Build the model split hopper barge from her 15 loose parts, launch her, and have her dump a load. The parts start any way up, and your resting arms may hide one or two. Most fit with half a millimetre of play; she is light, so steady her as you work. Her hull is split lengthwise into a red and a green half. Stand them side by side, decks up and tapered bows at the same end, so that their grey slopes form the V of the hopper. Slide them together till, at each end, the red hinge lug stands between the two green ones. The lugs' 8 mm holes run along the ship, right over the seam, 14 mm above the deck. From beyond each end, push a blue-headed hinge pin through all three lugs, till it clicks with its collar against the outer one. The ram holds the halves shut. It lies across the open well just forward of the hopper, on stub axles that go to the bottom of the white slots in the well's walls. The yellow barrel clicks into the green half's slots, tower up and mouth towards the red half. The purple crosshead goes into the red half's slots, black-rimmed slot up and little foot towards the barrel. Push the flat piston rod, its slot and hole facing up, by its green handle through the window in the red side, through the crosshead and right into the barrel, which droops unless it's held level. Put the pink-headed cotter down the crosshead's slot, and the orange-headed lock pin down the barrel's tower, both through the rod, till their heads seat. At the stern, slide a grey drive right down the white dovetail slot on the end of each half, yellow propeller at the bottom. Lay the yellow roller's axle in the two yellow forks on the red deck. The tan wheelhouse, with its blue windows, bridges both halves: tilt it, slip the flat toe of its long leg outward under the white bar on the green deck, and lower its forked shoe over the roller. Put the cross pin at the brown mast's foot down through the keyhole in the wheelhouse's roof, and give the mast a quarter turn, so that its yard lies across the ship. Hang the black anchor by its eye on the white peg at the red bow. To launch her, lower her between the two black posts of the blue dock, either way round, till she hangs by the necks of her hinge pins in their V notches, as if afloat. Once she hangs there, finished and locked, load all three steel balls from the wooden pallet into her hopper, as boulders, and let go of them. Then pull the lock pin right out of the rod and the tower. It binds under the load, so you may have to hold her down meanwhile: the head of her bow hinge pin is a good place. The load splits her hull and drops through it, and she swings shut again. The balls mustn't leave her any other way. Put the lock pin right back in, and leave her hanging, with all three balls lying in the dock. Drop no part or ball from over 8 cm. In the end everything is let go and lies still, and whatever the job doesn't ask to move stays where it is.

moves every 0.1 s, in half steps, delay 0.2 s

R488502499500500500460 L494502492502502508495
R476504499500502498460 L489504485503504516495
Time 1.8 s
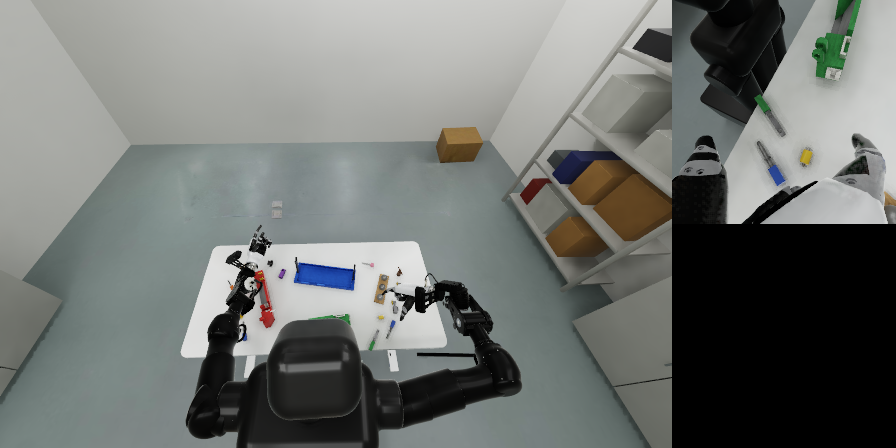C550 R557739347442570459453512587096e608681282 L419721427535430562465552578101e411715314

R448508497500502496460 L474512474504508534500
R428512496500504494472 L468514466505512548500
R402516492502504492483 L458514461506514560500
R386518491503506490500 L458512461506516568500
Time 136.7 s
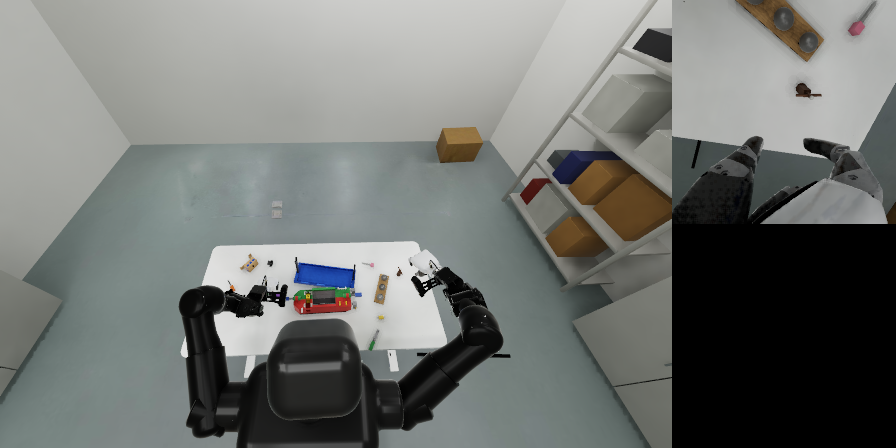C550 R585735386493598520464479591032e589652299 L438769373518598501501499600033e410665319

L500522500500516500500
L498536500498516500500
L500542500498514500500
L502536496498508500500
L502528496
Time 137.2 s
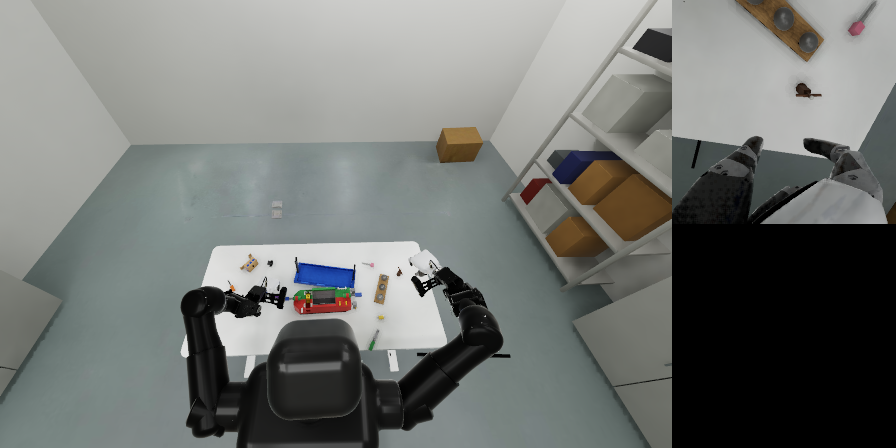C550 R585735386493598520464479591032e589652299 L438773374518598499510499599033e410668320

L502516498
L502506498e490510499
L502502500500500500470e490506497
L496502500500498500470
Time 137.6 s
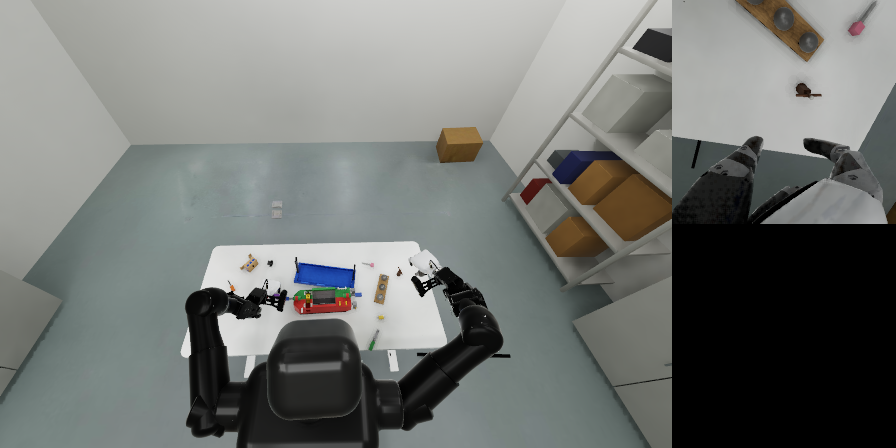C550 R585735386493598520464479591032e589652299 L438778373518598498513500599033e410672321

L496502500500498500489
L498502500500498500489
L498502498500500500489
hold
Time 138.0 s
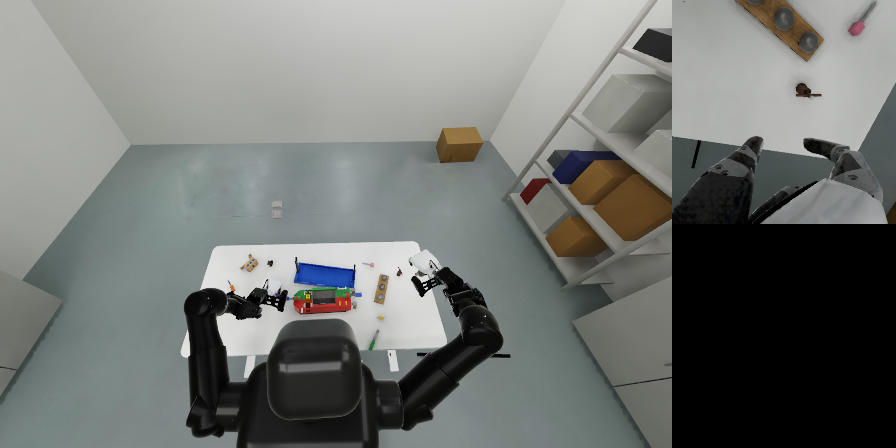C550 R585735386493598520464479591032e589652299 L438778374518598498513499599016e409673321

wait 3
R486500495500498502500 L500488500
R473498490 L500478500
R445492483500492502500 L504448500504504500490
R425486477500486504500 L506426502508508500490
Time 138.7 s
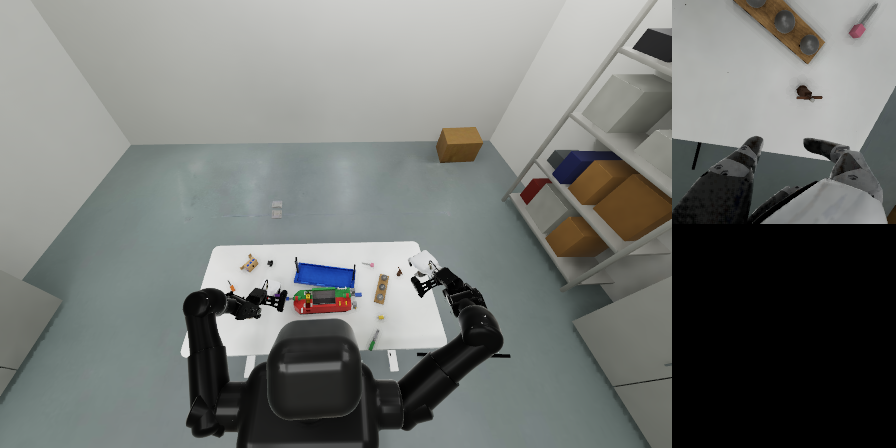C550 R584735385492598519464479591032e589652299 L438777373518598498512500599016e408671320

R400482470498480508500 L514398503514522503490
R386480465495476510500e499486482 L518380499518532503490
R378480463491472511500e501492488 L522366497524540503490e466416440
R384482461489470513500 L520364497528546506490e460422429
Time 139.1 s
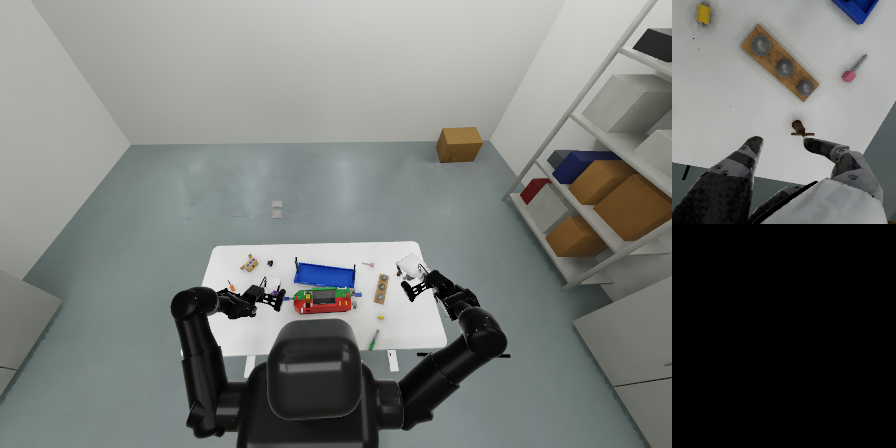C550 R571734380487598517458479588032e588649297 L439766371517599500520497598016e407662317

R384486459483468515500 L520364495528552506490
R382486461479466517500 L522364493530556508490
R384488461473466516500 L531370488531560510490
R388492459469466516500 L541380482531562512490
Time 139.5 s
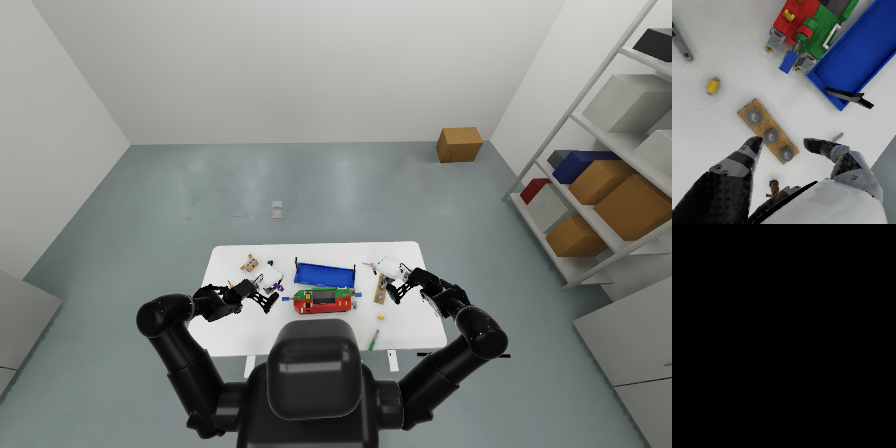C550 R543729371473596502439481577032e586648298 L444738368514598512557483580016e400646303

R388494461467466516500e475528555 L560404472531564512490
R388498461465468514500e474540559 L572422464531564514490
R406504464465474512500 L583456453527566516490
R414504467469478510500 L591480447527566518490e511498509
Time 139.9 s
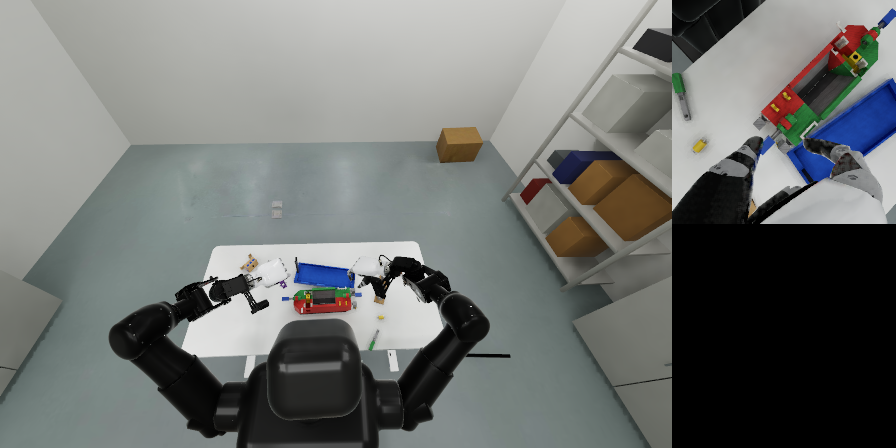C550 R518725363464590475424487563032e580651306 L453718362513596525588477542016e397639293

R424506471473484508500 L594514442525566520490e516508527
R428508472476486507500 L592532441523564519490
R443508477484490503500 L577568449521562521490
R461510484488494501500 L569590456521560521490e538544572
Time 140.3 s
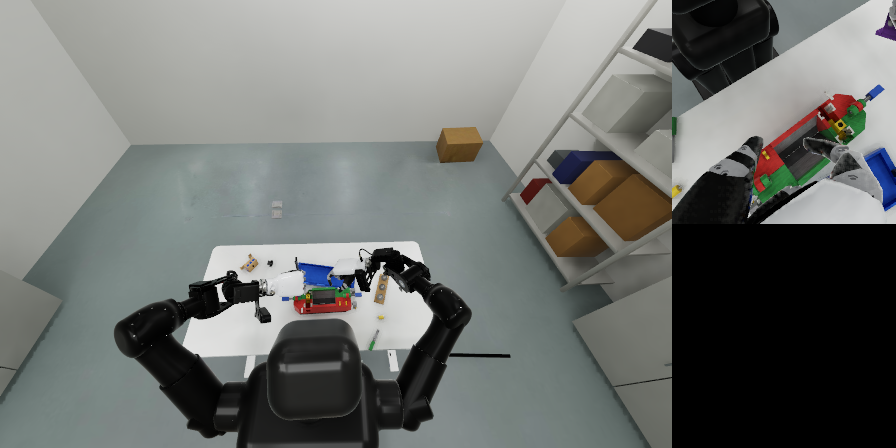C550 R500722357462580453416492553032e577661316 L471716351516591537599486493016e401639295

R480504493494496502500e497522510 L552596467515548517490e524558572
R490500495e508524504 L543584479509534509490
R504508498 L529548492506518506490
R504504500 L524514501502508502490
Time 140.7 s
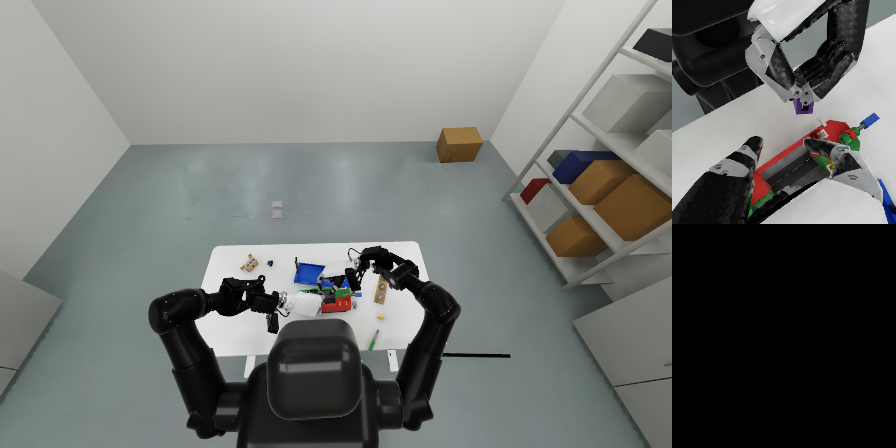C550 R493723354464576446413493549032e575666320 L483733344520588544589502455016e408645307

L514496507e500510508
L506498502e494508504
hold
hold
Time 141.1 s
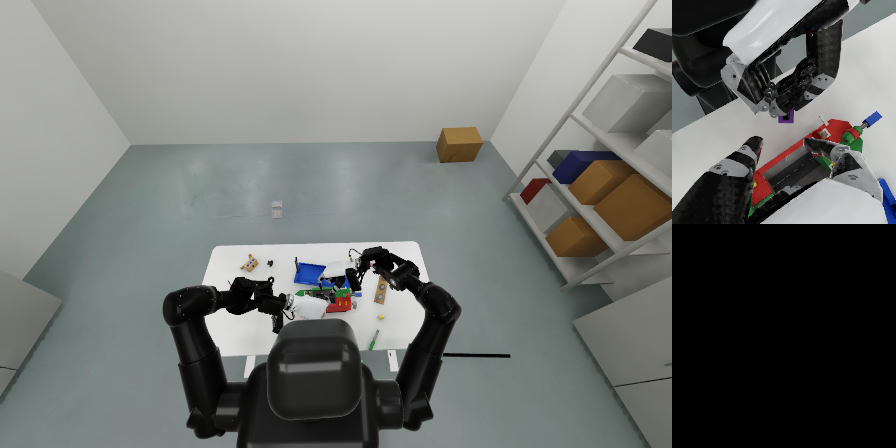C550 R493723354463576446413494550033e576667320 L486737344521588544587504450016e411649311

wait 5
R494510494
R491518487
R485528479
R483534475
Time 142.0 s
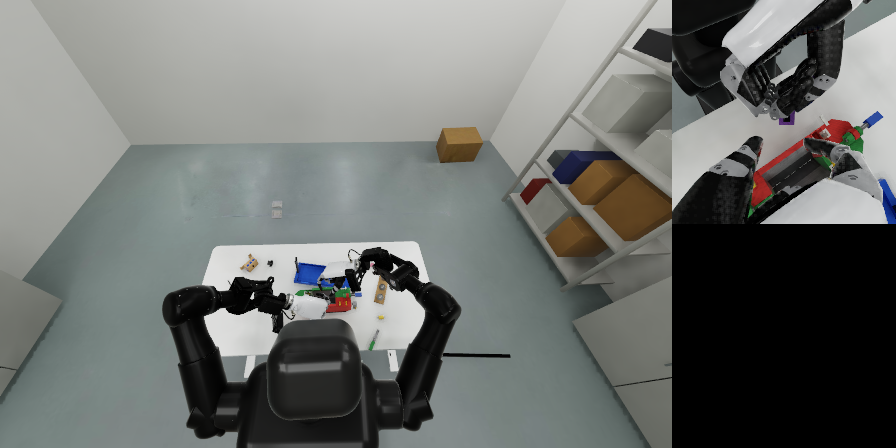C550 R493725354464576446413494550033e576668320 L486737344521588544587504450016e411649311

R484536473e512530503
R484534473e512532503
R491530479
R495520486
